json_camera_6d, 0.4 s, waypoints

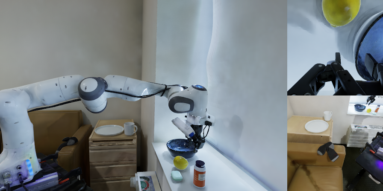R 260 278 863, 3 92 39, -34 -36 87, 47. Camera 482, 1 -99 -13
{"arm": {"position": [0.260, 0.278, 0.863], "rotation": [-0.939, 0.161, -0.304, -0.343, -0.362, 0.867], "gripper": 0.047}}

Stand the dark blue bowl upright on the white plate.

{"arm": {"position": [0.260, 0.331, 0.897], "rotation": [-0.938, 0.229, -0.258, -0.332, -0.392, 0.858], "gripper": 0.048}}
